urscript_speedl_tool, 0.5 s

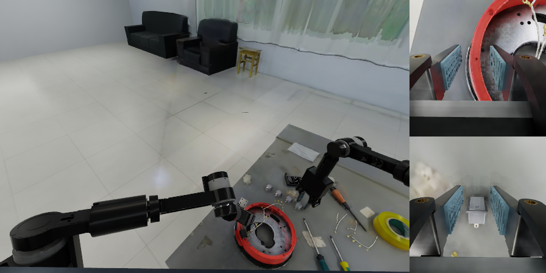R 465 765 443, 4 100 1, 40 -1 -92, 33. L 162 717 365, 31 85 42, 83 -4 -55, 35. Base. Camera 793, 0 64 77, 100 -1 0

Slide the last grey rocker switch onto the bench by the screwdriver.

speedl(in_tool([0.008, 0.000, -0.026, 0.00, 0.01, 0.00]), a=5) # right
rq_move(140) # right
speedl(in_tool([0.005, 0.005, -0.031, -0.01, 0.00, -0.01]), a=5) # left
rq_move(126) # left
set_base([0.000, 0.000, 0.000])
